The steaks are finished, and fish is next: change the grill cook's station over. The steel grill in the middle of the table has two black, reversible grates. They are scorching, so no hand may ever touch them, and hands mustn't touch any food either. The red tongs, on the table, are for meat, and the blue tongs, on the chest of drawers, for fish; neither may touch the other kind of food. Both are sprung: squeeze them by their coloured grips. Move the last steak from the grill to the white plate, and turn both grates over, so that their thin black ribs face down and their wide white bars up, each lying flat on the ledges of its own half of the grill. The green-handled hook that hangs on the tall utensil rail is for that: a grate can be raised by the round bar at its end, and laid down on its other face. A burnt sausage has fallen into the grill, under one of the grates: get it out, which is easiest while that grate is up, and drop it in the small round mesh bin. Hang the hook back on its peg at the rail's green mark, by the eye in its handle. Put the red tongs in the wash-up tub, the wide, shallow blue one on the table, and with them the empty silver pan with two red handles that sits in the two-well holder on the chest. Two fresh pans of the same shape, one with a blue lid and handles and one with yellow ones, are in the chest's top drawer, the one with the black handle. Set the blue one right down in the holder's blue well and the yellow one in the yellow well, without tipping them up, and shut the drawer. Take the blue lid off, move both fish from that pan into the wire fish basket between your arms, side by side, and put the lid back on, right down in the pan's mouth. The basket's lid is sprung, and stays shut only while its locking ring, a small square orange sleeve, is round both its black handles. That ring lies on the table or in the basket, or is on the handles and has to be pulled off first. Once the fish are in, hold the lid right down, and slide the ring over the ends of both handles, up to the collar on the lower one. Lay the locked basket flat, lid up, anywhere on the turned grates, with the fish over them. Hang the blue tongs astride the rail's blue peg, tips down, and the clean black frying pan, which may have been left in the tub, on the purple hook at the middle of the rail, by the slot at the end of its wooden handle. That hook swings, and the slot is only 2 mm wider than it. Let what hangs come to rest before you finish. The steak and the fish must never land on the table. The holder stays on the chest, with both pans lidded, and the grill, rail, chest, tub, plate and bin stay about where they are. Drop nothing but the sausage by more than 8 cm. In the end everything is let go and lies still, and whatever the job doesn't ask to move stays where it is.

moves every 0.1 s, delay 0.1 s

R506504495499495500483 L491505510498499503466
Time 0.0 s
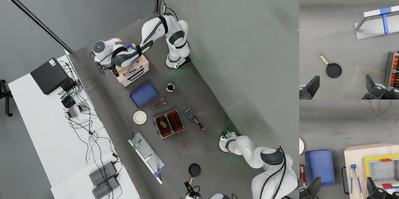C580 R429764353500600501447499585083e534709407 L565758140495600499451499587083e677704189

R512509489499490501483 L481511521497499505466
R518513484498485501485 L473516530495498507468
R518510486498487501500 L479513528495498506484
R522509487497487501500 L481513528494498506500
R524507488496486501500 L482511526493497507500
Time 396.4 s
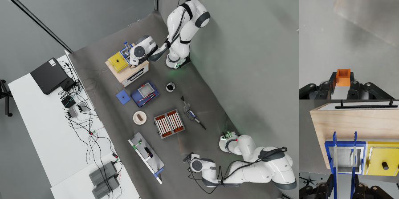C580 R456779402472587541421504438037e575705436 L601845152520594474578501563025e675704190

R482508533
R479509534499498502500
R475510536499498502500
R479510531
R481511527
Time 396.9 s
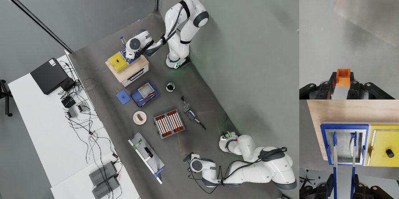C580 R448780414471587539422503437037e575705437 L601845152520594474578501563025e675704190

R483509522
R484508520501498502500
R485507518
R486506516
R488505514
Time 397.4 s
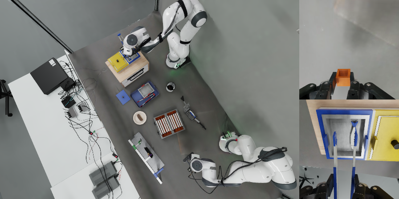C580 R443782421471587539423503436037e573705437 L601845152520594474578501563025e675704190

R489504513
R489503512
R489503512
R489503512
R490503510
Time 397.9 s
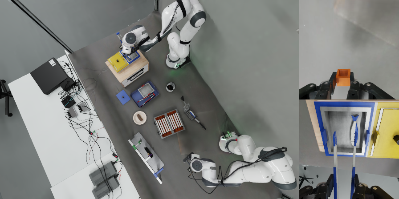C580 R441783424470587539423503436037e572705437 L601845152520594474578501563025e675704190

R492503508
R494503506
R495503505
R495502505
R495502505
R495502505
R495502505
R495502505
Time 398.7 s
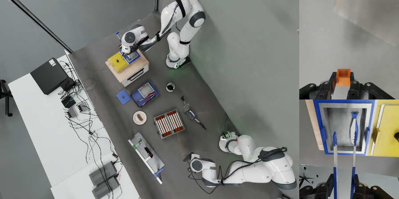C580 R440783425470587539423503436037e571705437 L601845152520594474578501563025e675704190

R497503504
R499503503
R500502501
hold
hold
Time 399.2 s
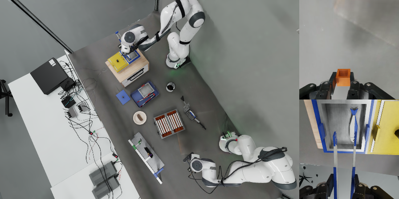C580 R439783426469587539423502436037e571705436 L601845152520594474578501563025e675704190

hold
hold
hold
R501501500
R502502500
R502502500
R502502500
R502502500
R502501500
R502501500
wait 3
R498508499499500500500
R495516497498501499500
R493523497497502499500
R491527496497503499500
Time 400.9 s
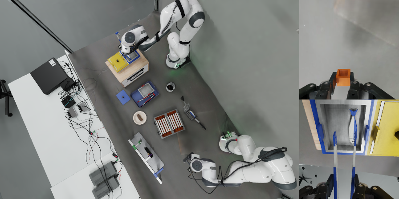C580 R438786425469587538424502435037e570705436 L601845152520594474578501563025e675704190

R492526495498503499500
R494523495498504499500
R496518496498503499500
R498515497499503500500
R499513497499503500500
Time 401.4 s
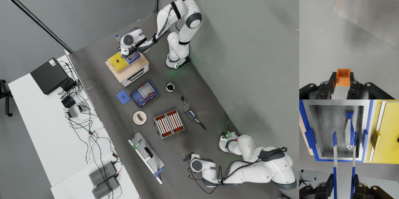C580 R436794425471588537424502436037e565704434 L601845152520594474578501563025e675704190

R500513498499503500500
R500512498
R499512499
R499510499
R498509500
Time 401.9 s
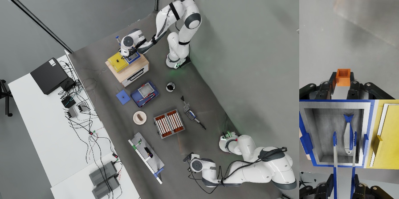C580 R436798424472589537423502436037e564704433 L601845152520594474578501563025e675704190

R498510500
R498508500
R499506500
R499504500
R499502500
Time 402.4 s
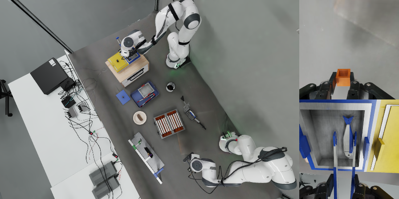C580 R436801424472589537423502436037e563704433 L601845152520594474578501563025e675704190

R498501500
R498501500
R498501500
R498501500
R498501500
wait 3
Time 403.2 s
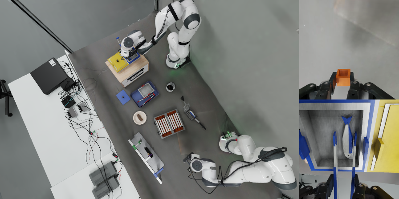C580 R436801424472588537422501437037e563704433 L601845152520594474578501563025e675704190

hold
hold
hold
R499499500500500500462
R499499500500500500462
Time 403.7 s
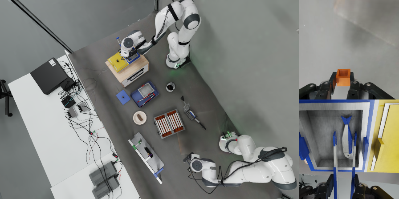C580 R436801424472588537422501438036e562704433 L601845152520594474578501563025e675704190

R499499500500500500464
R499499500500500500471
R499499500500500500471
R499499500500500500471
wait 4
R501495500
R501490500
R501485500
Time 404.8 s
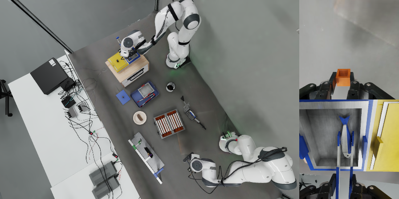C580 R435800424471588537422501438029e562703432 L601845152520594474578501563025e675704190

R503482500
R505479499
R507478498
R508471497
R510464496
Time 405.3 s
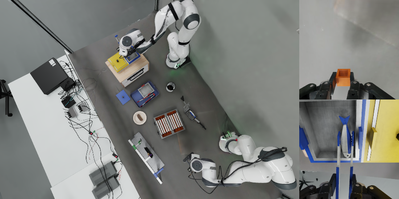C580 R433794425471587539421501439029e563704433 L601845152520594474578501563025e675704190

R512458495498498498490
R513455494497498498490
R515468492496498498490
R516481492496498497490
R516493491496498496490
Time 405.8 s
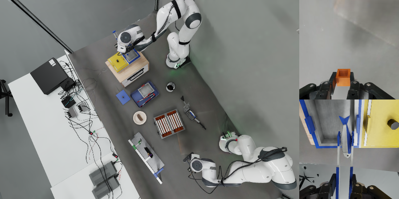C580 R432781426469586541421500439029e565704434 L601845152520594474578501563025e675704190

R516499491496498496490
R515500491496498496490
R515499491496498496490
R515499491496499496490
R514499491496499496490
R514499491496499497490
R514499491496498497490
R514499491496498497490
R514499491496498497490
R514499491496498497490
R514499491496498497490
R513499493497499497490
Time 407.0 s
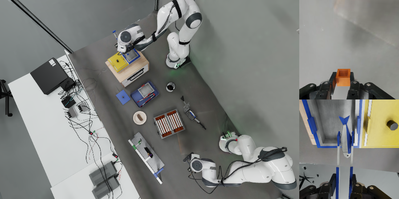C580 R433781425470587539421501438029e566704434 L601845152520594474578501563025e675704190

R510498496498499498490
R507500498
R505501499
R504503499
R504503499
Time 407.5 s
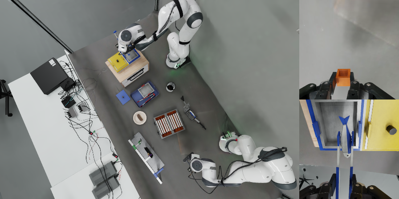C580 R435780424471588538422501437029e567704435 L601845152520594474578501563025e675704190

R504503499
R504503499
R504503499
R504503500
R503502500
R502501500
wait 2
